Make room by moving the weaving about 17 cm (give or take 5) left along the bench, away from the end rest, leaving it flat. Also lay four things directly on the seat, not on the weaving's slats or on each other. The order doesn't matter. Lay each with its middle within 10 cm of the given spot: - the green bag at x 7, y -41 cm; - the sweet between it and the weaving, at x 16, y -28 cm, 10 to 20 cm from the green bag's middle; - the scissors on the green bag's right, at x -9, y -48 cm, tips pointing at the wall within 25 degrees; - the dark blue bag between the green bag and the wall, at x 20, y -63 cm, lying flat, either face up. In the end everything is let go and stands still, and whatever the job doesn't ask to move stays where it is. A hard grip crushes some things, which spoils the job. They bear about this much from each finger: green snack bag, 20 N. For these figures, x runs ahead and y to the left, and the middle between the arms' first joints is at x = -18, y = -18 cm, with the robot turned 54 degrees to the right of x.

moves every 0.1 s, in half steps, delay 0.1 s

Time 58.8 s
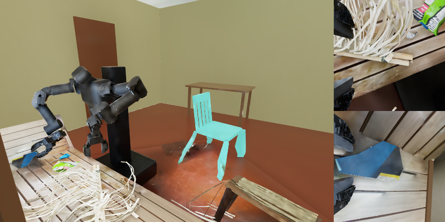C516 R229685565421554471439424523047e242575601 L385650501486597521584500554069e453546532

R499500503500500500495
R499500503500500500495
R499502503500500500495
R499502503500500500495
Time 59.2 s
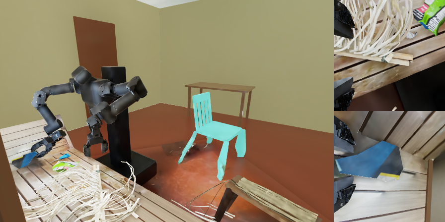C516 R229685565421554471439424523043e242575601 L385650501486597521584500554069e453546532

R499502503500500500495
R499502503500500500495
R499502503500500500495
R499502503503500501508
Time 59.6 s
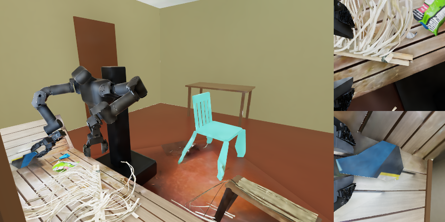C516 R229685565421554470439424523040e242574601 L385650501486597521584500554069e453546532

R504496500
R507488497
R512478492
R515470484
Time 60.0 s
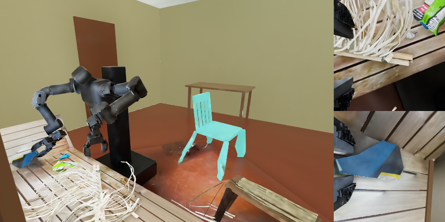C516 R229684565421554472440423522040e243574601 L385650501486597521584500554069e453546532

R512478483
R506490488e506490488
R504496494e506494490
R502496495
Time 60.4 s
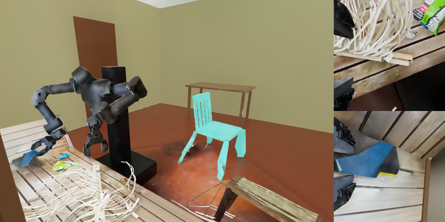C516 R231681564421554472440423522040e243571600 L385650501486597521584500554069e453546532

R502496495
R503496492
R502498495
R502498495
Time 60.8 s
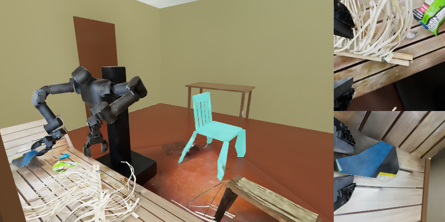C516 R231681564421554471440423522040e243571599 L385650501486597521584500554069e453546532

hold
hold
hold
hold
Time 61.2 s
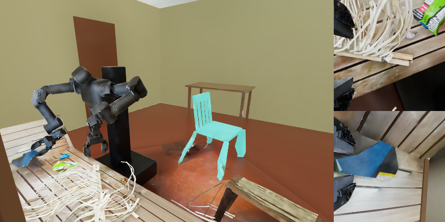C516 R231680563421554471440423522040e243571599 L385650501486597521584500554069e453546532

R513508485491496486500
R527516469484492472500
R530518466483492468500
R529518464483490468500
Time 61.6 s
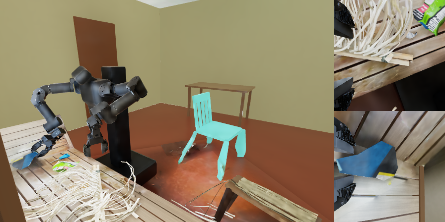C516 R235683559430561464430434525040e241570602 L385650501486597521584500554069e453546532

R530518466483490468500
R528516467484492470500
R531516463484492470500
R531518459484492472500
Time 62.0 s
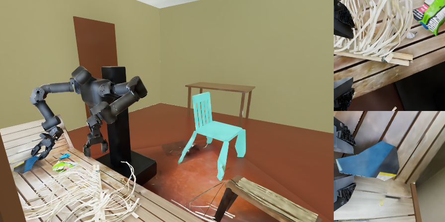C516 R242686551448570451415455526040e237569608 L385650501486597521584500554069e453546532

R531516454486492476500
R532516447487492477500
R533512440488494479500
R532512438490496483500e506528499
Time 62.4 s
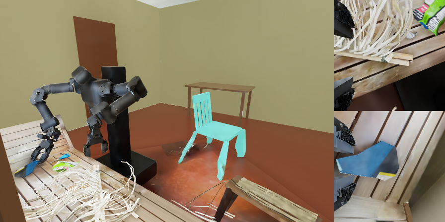C516 R249689541464573441407474524040e237572610 L385650501486597521584500554069e453546532

R523506456493498490500e505522502
R522508458496498491500
R529510449494496487500
R524506453493496490500
